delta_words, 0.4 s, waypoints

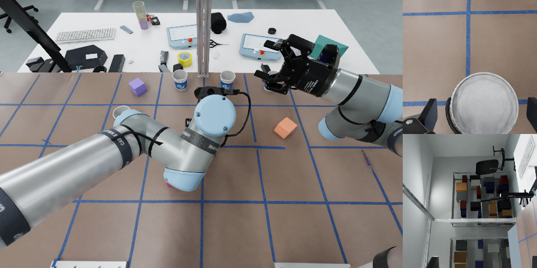R 153 307 404, -86 0 51, 0 100 -1, 87. L 23 529 338, 0 87 50, 100 1 -2, 88. Camera 734, 0 87 49, 100 0 0

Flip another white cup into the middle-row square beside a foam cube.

R right 0 tipaway 0 open 1 L right 1 up 2 tipaway 0
